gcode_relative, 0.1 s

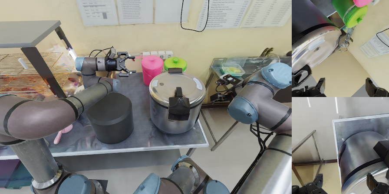R 368 -373 421, 46 0 -89, 0 100 0, 87. L 593 84 490, 27 -95 -15, 76 11 64, 80. Camera -85 -9 916, 69 3 -72, 4 -100 0

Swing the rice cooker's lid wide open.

T2 G91 G1 X-2.2 Y-3.9 Z-0.4 A-0.1 B-0.8 C-0.6 S79.8
